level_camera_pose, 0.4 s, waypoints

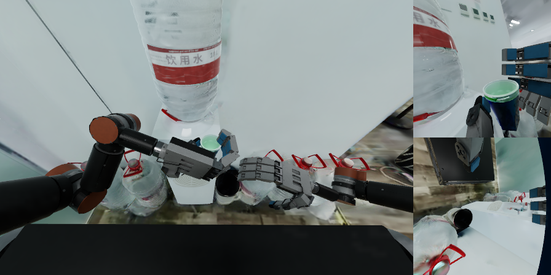R 246 604 233, -34 93 10, 60 30 -75, 142, tips -102 -34 149, -162 -199 128, -135 -219 125, -108 -241 119. L 7 363 309, 30 2 95, 94 -18 -29, 44, tips -100 59 139, -112 135 142, -70 127 131, -41 138 124. Base. Head 0 48. Camera 1291, 0 74 67, 100 0 0
R562651308466593510560530425142t500500500i500500500m500500500r500500500 L502591327530502595594482471044t500500500i500500500m500500500r500500500 B500500500 E500500

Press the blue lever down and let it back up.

R561651308466593510560530426141r499499499 L503588346527501596595482474042t500501500
